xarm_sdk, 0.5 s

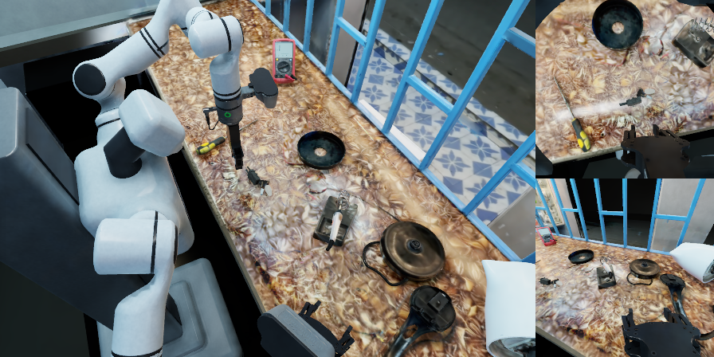R 238 -418 138, 74 30 -60, 39 -92 2, 62. L 240 24 118, 1 0 -100, -17 -99 0, 40. Camera 72 -502 754, 27 54 -80, 90 -44 0
right.set_servo_cartesian([238.2, -417.9, 138.4, 178.0, -53.4, 24.8])
right.set_gripper_position(850)
left.set_servo_cartesian([240.1, 23.7, 117.9, 179.8, -0.4, -9.9])
left.set_gripper_position(546)

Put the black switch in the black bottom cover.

left.set_servo_cartesian([233.7, 19.2, 115.8, 179.8, -0.2, -10.1])
left.set_gripper_position(540)
